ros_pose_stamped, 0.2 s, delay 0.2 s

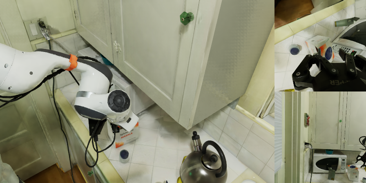R 420 -224 207, 40 40 -83, 66 50 56, 59. Camera -120 -636 944, 67 36 -65, 47 -88 0
pose: {position: {x: 0.4201, y: -0.2236, z: 0.2070}, orientation: {x: 0.415, y: 0.861, z: 0.278, w: 0.098}}
gripper: {position: 0.0591}

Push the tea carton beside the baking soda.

pose: {position: {x: 0.4358, y: -0.2963, z: 0.1916}, orientation: {x: 0.640, y: 0.667, z: 0.364, w: 0.109}}
gripper: {position: 0.0597}
